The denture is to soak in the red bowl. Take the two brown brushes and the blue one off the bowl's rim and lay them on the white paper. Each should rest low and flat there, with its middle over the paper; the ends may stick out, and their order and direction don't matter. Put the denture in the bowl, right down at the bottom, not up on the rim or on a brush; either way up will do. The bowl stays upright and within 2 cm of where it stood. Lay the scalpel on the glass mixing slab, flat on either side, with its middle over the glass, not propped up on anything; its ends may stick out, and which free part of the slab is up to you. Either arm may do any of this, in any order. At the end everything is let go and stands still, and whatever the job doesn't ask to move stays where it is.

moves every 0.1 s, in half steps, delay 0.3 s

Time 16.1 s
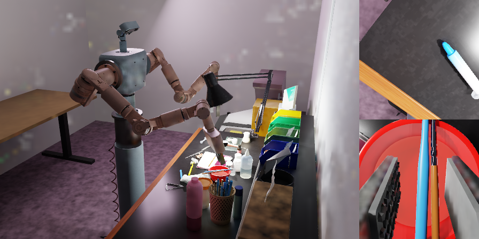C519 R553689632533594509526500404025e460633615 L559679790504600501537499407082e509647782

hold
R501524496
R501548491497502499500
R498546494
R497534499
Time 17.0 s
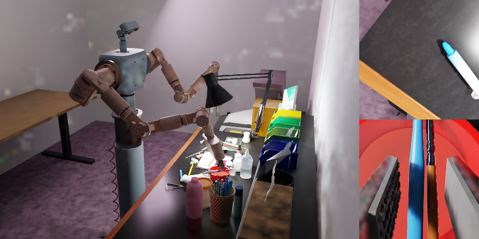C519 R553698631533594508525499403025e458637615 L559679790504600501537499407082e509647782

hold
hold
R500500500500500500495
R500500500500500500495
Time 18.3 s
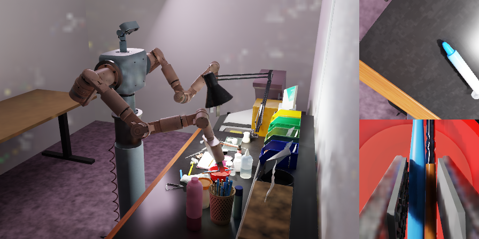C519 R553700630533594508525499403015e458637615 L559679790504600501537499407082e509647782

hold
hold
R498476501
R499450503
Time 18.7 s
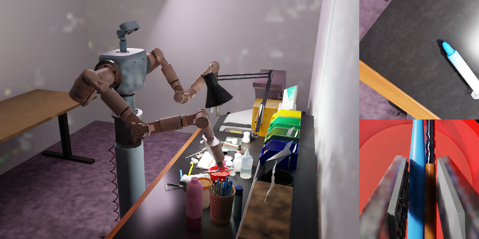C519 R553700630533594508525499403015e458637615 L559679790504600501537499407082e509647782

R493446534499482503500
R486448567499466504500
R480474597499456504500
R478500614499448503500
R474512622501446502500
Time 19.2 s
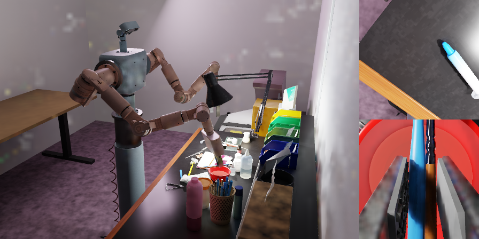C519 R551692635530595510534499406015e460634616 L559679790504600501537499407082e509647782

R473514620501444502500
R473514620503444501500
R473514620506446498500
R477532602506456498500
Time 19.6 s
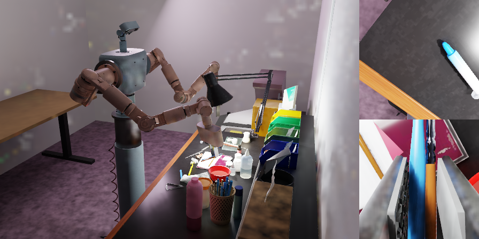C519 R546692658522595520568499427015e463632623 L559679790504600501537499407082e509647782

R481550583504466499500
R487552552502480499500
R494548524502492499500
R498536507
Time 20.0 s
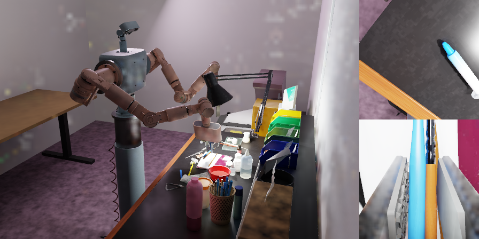C519 R542697680515594529590500457015e464631632 L559679790504600501537499407082e509647782

R498524501
R498516501
R498512501
R500506500e504492492
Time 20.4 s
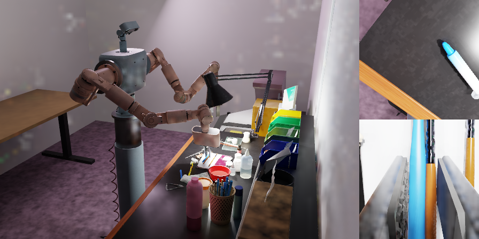C519 R541706685513594531593499463015e464632636 L559679790504600501537499407082e509647782

Re504490492
hold
hold
hold
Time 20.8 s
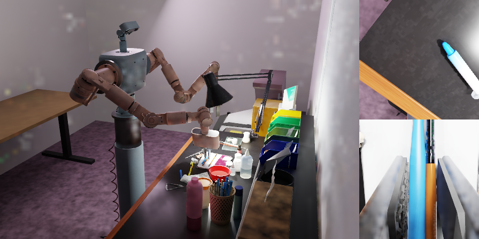C519 R540709686512594532593500463015e463633636 L559679790504600501537499407082e509647782

R500498500500500500514
R500498500500500500511
hold
hold
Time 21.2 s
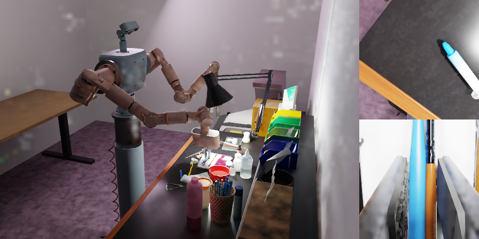C519 R540708686513594532593500463019e464632636 L559679790504600501537499407082e509647782

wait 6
R500476500
R501450502
R481438513504516499500
R461434523507530495500
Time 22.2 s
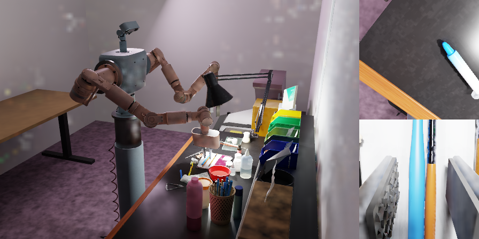C519 R540707686512594532593500463026e463633635 L559679790504600501537499407082e509647782

R452464526508528493504
R451492524508528493500
R465510515506518498500
R482516509502508499500e484518491
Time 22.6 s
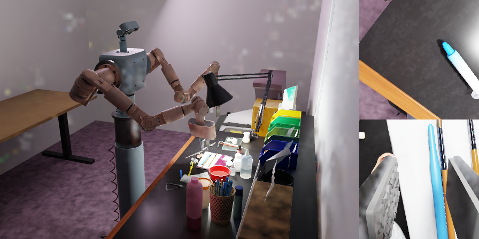C519 R536694690520592533586500449027e460637632 L559679790504600501537499407082e509647782

R492514503
R498510501
R500506500
hold
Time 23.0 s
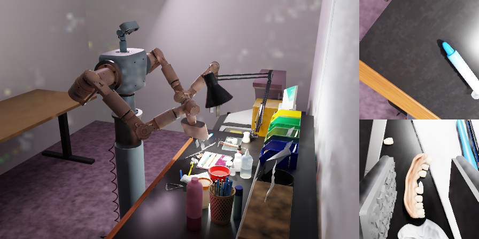C519 R529696693525591533579500439029e454646630 L559679790504600501537499407082e509647782

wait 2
R496520506500510500500
R493540511500522500500
R490548514500520500500
R492546513500514500500
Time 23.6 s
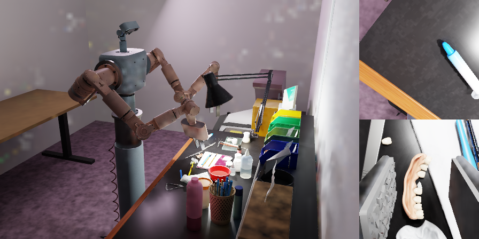C519 R530697692526591532578500437029e453646629 L559679790504600501537499407082e509647782

R494534506500508500500
R497524503
R498518501
R500512500
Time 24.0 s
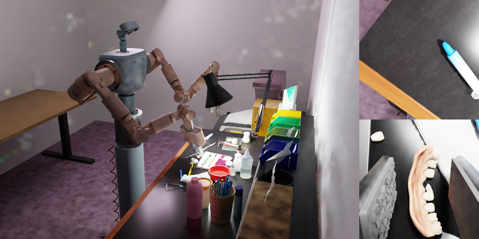C519 R528706694530591528569499427030e448651632 L559679790504600501537499407082e509647782

R500506500e503496490
Re503496490
hold
hold
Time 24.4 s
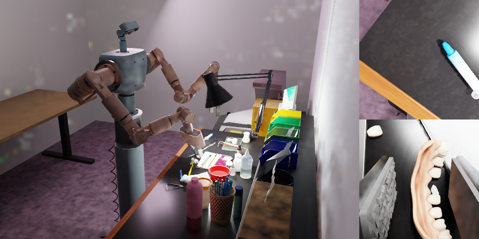C519 R528710695530591528568500427030e447653632 L559679790504600501537499407082e509647782

hold
R500500500500500500488
R500500500500500500488
R500500500500500500488
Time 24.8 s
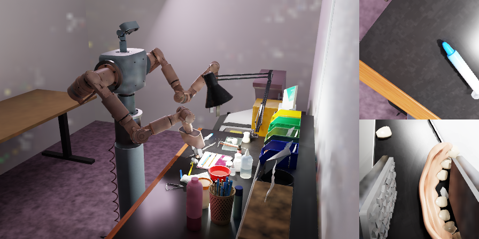C519 R528710695530591529569500427030e447652632 L559679790504600501537499407082e509647782

R500500500500500500491
R500498500500500500493
R500500500500500500495
R500500500500500500490
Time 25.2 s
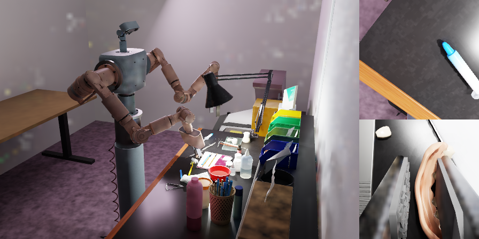C519 R528710695530591529569500427013e447652632 L559679790504600501537499407082e509647782

R498500501500500500490
R498500501500500500491
Re505494492
Re505494492
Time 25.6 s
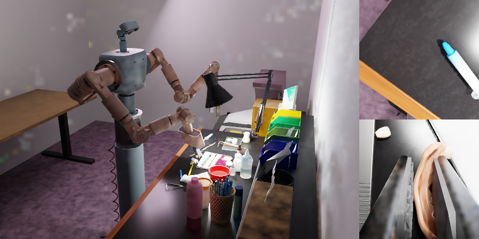C519 R528710695530591529569500427010e447652632 L559679790504600501537499407082e509647782

hold
hold
hold
hold
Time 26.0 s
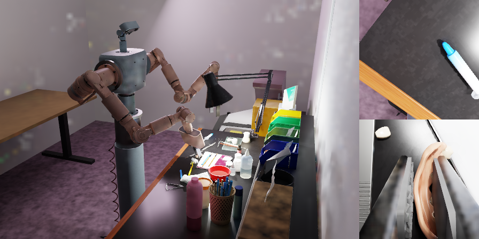C519 R528710695530591528569500427010e448652631 L559679790504600501537499407082e509647782

R500472500
R500444500
R509422484
R516410469
R533432426498500501491
R544460393
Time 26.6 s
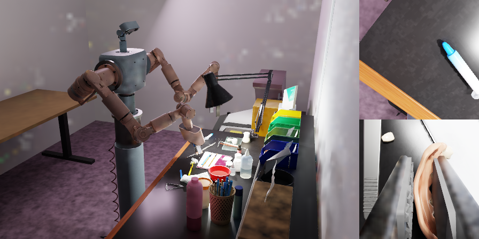C519 R527702694530591528569500427010e450649629 L559679790504600501537499407082e509647782

R549478376497502503491
R550488373
R550490375497502503491
R550490373497502503491
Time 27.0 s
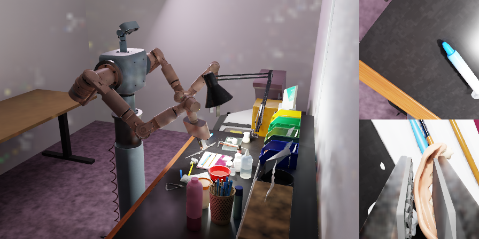C519 R534690678529592528569500428010e455642621 L559679790504600501537499407082e509647782

R550494375497504503491
R549500378497504503491
R536534412
R524566442
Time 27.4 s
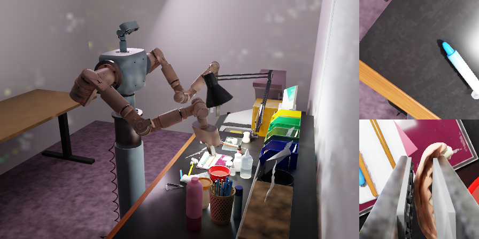C519 R544689652527593526570500428010e459633611 L559679790504600501537499407082e509647782

R508574474
R501568496
R499550503
R498532501
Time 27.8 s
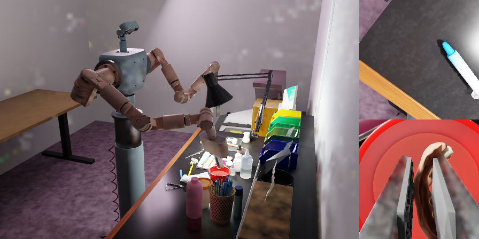C519 R552697634527593524569499427010e460629608 L559679790504600501537499407082e509647782

R499518503
R501512502
R501506502
hold
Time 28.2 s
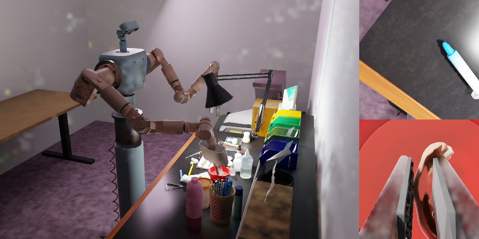C519 R551707634526593524568500427010e459631610 L559679790504600501537499407082e509647782

hold
hold
R500500500498500501517
R500500500498500501517
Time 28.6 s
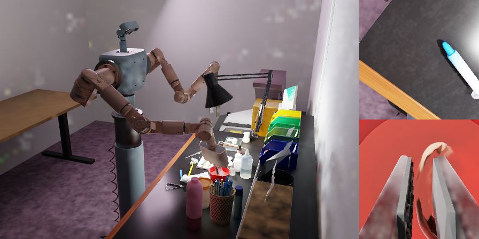C519 R552707634526593524568500427010e460631610 L559679790504600501537499407082e509647782

R500500500500500500507
hold
hold
hold
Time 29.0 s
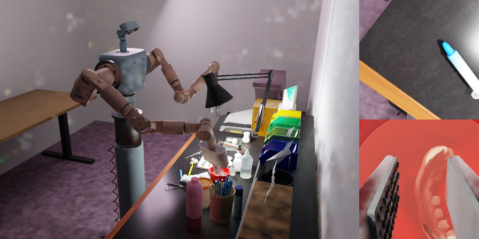C519 R551708634526594524568500427025e460631610 L559679790504600501537499407082e509647782

R500474500
R500448500
R499422496
R495406493
R465416474498508505500
R435434456495516508500
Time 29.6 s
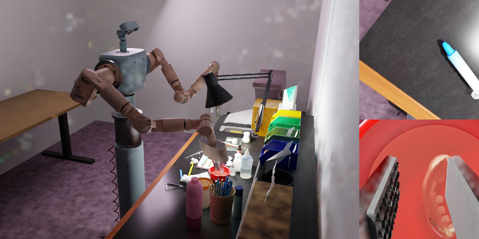C519 R551700636526594524568500427026e460630609 L559679790504600501537499407082e509647782

R425458446490516508500
R421480448490516508500
R441490460494512506500
R459494470495508504500
